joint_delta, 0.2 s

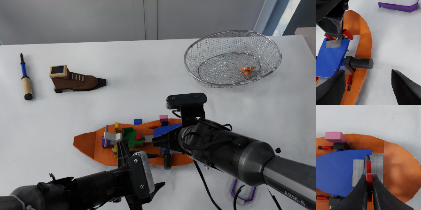R joints 40 106 -62 -32 29 59, 365 -83 86, 49 2 -87, 7 -100 1, 6. L joints -39 108 -37 36 -35 8, 288 -6 67, 42 -71 -57, -89 -21 -40, 60. Camera 83 -6 643, 56 -2 -83, -3 -100 0

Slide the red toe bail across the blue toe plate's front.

R502510511477486529494 L500500500500500500501
